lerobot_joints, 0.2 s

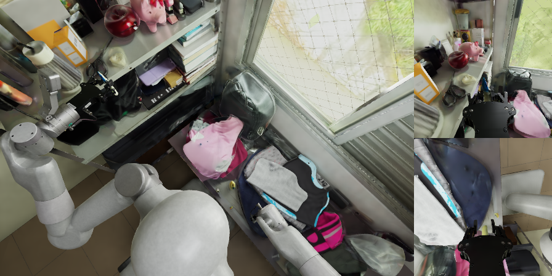R joints 106 44 -134 -125 -105 -57 -5, 269 -166 172, 0 0 -100, -99 12 -1, 36. L joints 74 9 -130 -126 -94 53 -35, 112 516 642, 93 30 -21, 31 -95 0, 17. Camera 119 25 1201, 20 24 -95, 76 -65 0
{"right_j1.pos": 106.3, "right_j2.pos": 44.4, "right_j3.pos": -133.8, "right_j4.pos": -124.7, "right_j5.pos": -105.4, "right_j6.pos": -56.5, "right_j7.pos": -5.2, "right_grip.pos": 51, "left_j1.pos": 74.4, "left_j2.pos": 9.2, "left_j3.pos": -129.9, "left_j4.pos": -126.2, "left_j5.pos": -94.5, "left_j6.pos": 53.4, "left_j7.pos": -35.4, "left_grip.pos": 24}

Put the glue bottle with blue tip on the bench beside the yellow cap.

{"right_j1.pos": 106.3, "right_j2.pos": 44.4, "right_j3.pos": -133.8, "right_j4.pos": -124.7, "right_j5.pos": -105.4, "right_j6.pos": -56.5, "right_j7.pos": -5.2, "right_grip.pos": 52, "left_j1.pos": 73.5, "left_j2.pos": 12.3, "left_j3.pos": -126.4, "left_j4.pos": -128.7, "left_j5.pos": -94.6, "left_j6.pos": 51.5, "left_j7.pos": -34.4, "left_grip.pos": 0}
